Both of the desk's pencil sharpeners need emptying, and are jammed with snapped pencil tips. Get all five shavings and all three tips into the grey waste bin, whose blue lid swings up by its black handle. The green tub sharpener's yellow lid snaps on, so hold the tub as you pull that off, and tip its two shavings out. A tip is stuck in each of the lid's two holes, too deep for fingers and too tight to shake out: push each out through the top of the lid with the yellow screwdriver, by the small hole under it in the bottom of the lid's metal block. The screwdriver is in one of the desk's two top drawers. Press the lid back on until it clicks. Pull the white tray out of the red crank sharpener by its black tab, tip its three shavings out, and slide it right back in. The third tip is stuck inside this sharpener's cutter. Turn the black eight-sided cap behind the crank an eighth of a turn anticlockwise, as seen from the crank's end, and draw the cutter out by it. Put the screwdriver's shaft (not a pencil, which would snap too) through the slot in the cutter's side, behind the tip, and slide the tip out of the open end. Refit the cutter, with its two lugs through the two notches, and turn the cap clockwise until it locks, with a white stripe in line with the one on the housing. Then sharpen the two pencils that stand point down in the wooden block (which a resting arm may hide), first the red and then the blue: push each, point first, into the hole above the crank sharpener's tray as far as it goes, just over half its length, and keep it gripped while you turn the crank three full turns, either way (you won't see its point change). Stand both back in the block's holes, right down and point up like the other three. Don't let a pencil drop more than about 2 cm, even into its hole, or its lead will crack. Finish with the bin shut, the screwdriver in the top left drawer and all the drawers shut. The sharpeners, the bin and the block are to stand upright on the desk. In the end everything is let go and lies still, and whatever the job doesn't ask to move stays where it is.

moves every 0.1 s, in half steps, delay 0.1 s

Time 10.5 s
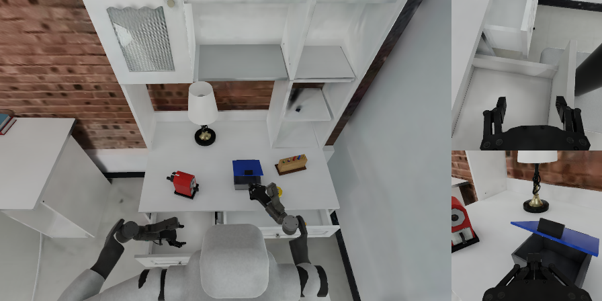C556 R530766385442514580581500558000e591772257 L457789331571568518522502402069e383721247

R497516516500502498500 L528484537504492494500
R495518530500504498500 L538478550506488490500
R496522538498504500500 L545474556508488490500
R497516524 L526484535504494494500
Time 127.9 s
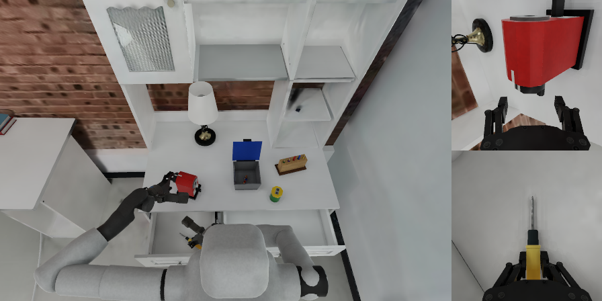C556 R456851340453587514556517581020e561763321 L438766387521569569478572435065e378706276

R500502498502498500515
R500502498502500500513
hold
hold
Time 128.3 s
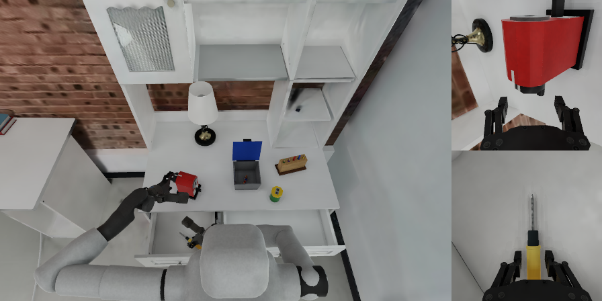C556 R456852340453587515556517582033e561763321 L438766387521569569478572435065e378706276

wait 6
Le500510500
Le500520498
L498506498e500526496
L496510494e500526496
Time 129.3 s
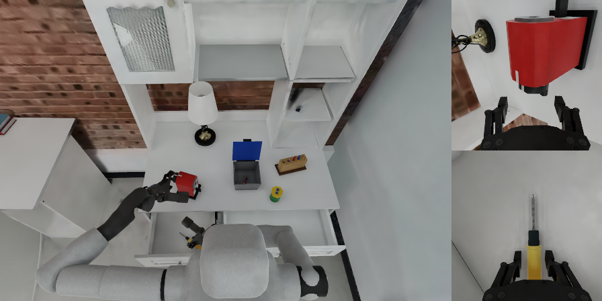C556 R456852339453587515556516582033e561763321 L439765388521568570478573435065e378708276

L496512494e500530496
L496512494e502536496
L498512496e504548496
L498512496e506568492
